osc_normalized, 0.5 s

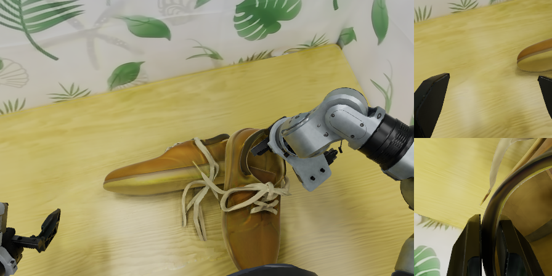R 327 -130 153, 34 -1 -94, -37 92 -14, 10. L 287 291 182, 76 -28 -59, -34 -94 0, 81. Camera 110 43 731, 40 -9 -91, -23 -97 0

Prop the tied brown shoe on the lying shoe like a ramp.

[-0.110, 0.296, 0.017, -0.157, -0.213, 0.165, 1.00, 0.000, 0.000, 0.000, 0.000, 0.000, 0.000, -0.99]
